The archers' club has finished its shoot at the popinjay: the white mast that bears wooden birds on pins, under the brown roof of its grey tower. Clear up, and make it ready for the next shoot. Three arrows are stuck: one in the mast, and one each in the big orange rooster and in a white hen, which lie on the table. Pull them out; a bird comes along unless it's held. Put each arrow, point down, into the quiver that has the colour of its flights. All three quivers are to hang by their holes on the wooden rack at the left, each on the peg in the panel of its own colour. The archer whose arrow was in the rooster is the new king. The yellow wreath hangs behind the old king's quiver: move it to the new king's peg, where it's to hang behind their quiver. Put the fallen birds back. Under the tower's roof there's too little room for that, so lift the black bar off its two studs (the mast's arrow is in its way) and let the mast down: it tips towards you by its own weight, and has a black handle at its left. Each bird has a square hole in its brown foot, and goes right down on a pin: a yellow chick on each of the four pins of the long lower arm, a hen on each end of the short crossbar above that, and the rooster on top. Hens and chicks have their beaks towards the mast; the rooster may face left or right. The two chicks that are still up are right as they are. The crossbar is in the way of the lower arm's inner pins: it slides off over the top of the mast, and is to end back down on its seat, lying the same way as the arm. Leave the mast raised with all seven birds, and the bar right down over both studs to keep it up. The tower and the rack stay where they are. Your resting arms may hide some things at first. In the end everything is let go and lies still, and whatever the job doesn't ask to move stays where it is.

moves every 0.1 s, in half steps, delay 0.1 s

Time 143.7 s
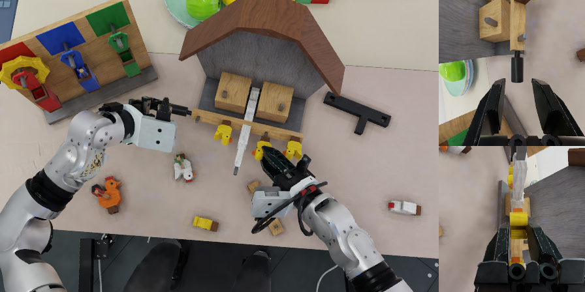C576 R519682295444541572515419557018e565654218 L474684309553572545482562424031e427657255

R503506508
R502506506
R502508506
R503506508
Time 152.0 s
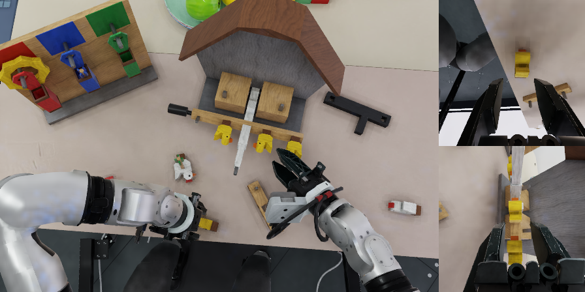C576 R524681292444541572514419557029e566650215 L497694261535592483531506595036e443626263

L512528501
L510520501
L506510502e514496501
L504504500e512492499
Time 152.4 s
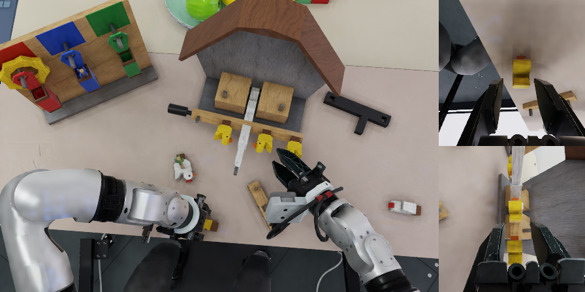C576 R524681292444541572514419557028e566650215 L499699261535592484532505595036e445629265

L502500500500500500463
L502500498498498500463
L502498498500498500477
L502498498500498500483
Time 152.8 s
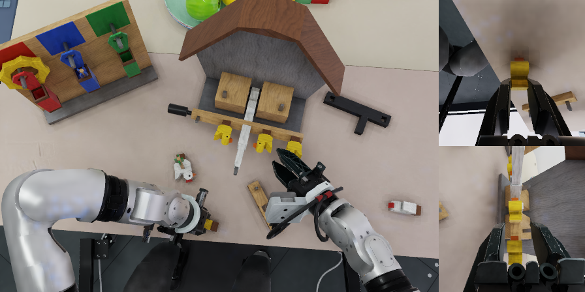C576 R524681292444541572514419557028e566650215 L499699261535592484532504595018e447628265

L502500498500500500483
L500500498500500500483
hold
hold
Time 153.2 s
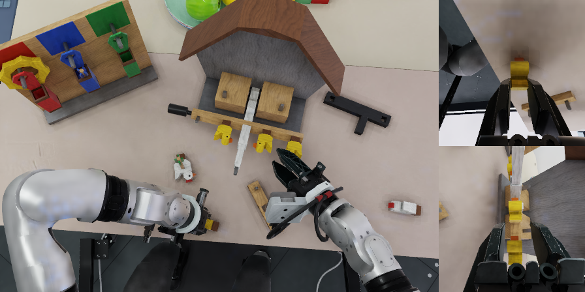C576 R524681292444541572514419557028e566650215 L499699261535592485531504595018e447627264

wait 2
L500486502
L500472500
L500454498
L502446494
L502462494
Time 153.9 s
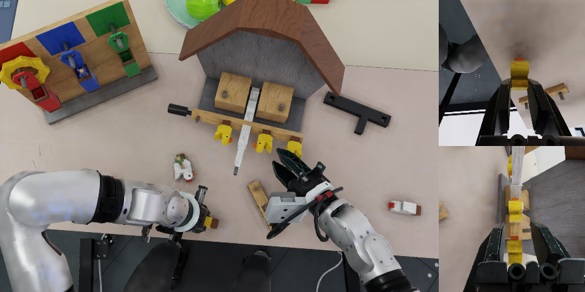C576 R524681292444541572514419557028e566650215 L499692263536593487530502595018e446624263

L502484494
L502498496
hold
hold
